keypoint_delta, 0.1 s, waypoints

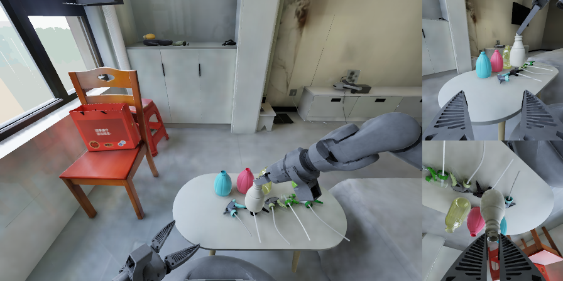R 181 500 434, -31 83 47, -83 0 -55, 24. L -100 644 302, 63 26 74, 76 0 -65, 119. Base. Camera 734, 0 59 81, 100 1 0

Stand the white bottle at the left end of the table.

R424504480465502475508502498 L501498500499501500499504500 B500500500
